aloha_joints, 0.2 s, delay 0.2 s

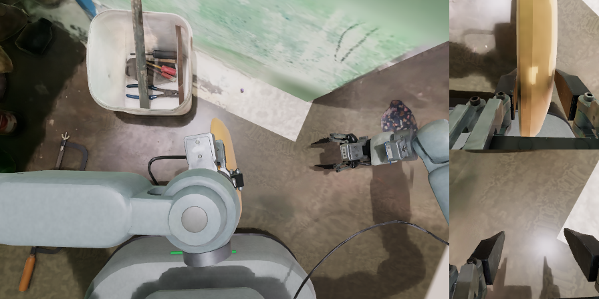R joints -56 37 -3 64 3 32 -70, 278 -331 105, -11 63 -77, 98 17 0, 64. L joints 14 -64 57 -121 -139 -11 -85, 233 -45 273, 3 -17 -99, 18 -97 17, 36. Camera 296 1 879, -1 -8 -100, 1 -100 8
[0.244, -1.111, 0.987, -2.105, -2.420, -0.197, -1.491, 0.35, -0.980, 0.643, -0.044, 1.113, 0.045, 0.557, -1.216, 0.63]

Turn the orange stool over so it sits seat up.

[0.052, -1.112, 1.168, -2.109, -2.381, 0.467, -1.334, 0.00, -0.980, 0.643, -0.044, 1.113, 0.044, 0.557, -1.216, 0.62]
